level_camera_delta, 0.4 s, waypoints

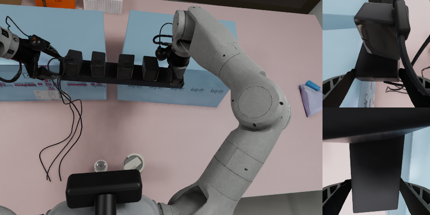R 188 742 523, 1 100 0, -4 0 100, 70. L -200 743 513, 67 71 20, 19 9 -98, 74. Camera 1056, 18 87 46, 98 -20 0

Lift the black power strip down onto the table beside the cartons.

R523510460500500502461 L525510460499500499461
